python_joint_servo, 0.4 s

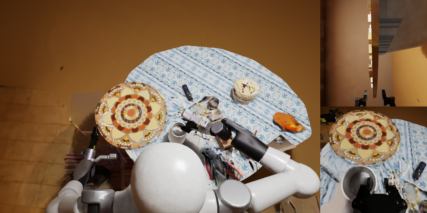R joints 59 71 -81 -119 58 31 8, 401 -120 168, 42 58 -70, 86 -50 10, 36. L joints -5 41 48 -49 38 -6 55, 438 385 2, 98 -18 -1, -1 0 -100, 39. Camera 12 22 1320, 39 -2 -92, -3 -100 1
right.servo_j([1.036, 1.241, -1.409, -2.082, 1.019, 0.535, 0.145])
right.gripper.move(0.036)
left.servo_j([-0.090, 0.723, 0.839, -0.851, 0.655, -0.109, 0.968])
left.gripper.move(0.039)

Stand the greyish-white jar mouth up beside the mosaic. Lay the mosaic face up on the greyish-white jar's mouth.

right.servo_j([1.022, 1.223, -1.420, -2.066, 1.007, 0.521, 0.133])
left.servo_j([-0.101, 0.713, 0.841, -0.854, 0.657, -0.099, 0.957])
left.gripper.move(0.040)
